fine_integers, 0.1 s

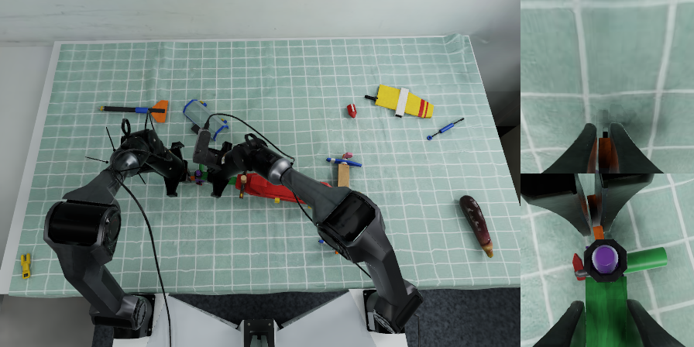R 333 125 59, 10 50 -86, 98 -18 1, 22. L 339 195 25, 0 -27 -96, 100 -2 0, 6. Camera 6 0 928, 36 -1 -93, -2 -100 0
33300,12478,5864,-21119,-17574,-5802,2166,33930,19467,2549,20951,20537,-2903,572

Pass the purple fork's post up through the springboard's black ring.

33278,12678,5161,-21167,-17638,-5706,804,33680,19552,1531,20827,20644,-3275,0
